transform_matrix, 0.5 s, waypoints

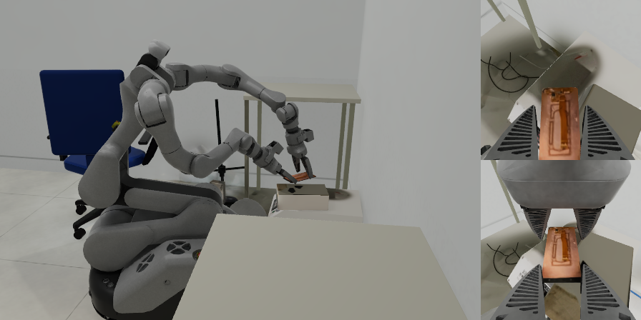R 547 255 465, 67 35 -66, 47 -88 0, 72. L 625 296 475, 30 16 -94, 47 -88 0, 87. Base. Camera 233 -1596 1238, 4 94 -34, 100 -4 0
right matrix: 0.579 0.470 0.666 0.547 0.308 -0.883 0.355 0.255 0.755 0.000 -0.656 0.465; gripper: 0.072
left matrix: 0.832 0.468 0.299 0.625 0.441 -0.884 0.158 0.296 0.338 0.001 -0.941 0.475; gripper: 0.087
base: 0.000 0.000 0.000

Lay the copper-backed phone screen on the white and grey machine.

right matrix: 0.605 0.430 0.670 0.543 0.282 -0.903 0.325 0.244 0.744 -0.008 -0.668 0.469; gripper: 0.061
left matrix: 0.853 0.430 0.297 0.630 0.405 -0.903 0.143 0.305 0.329 -0.002 -0.944 0.496; gripper: 0.094
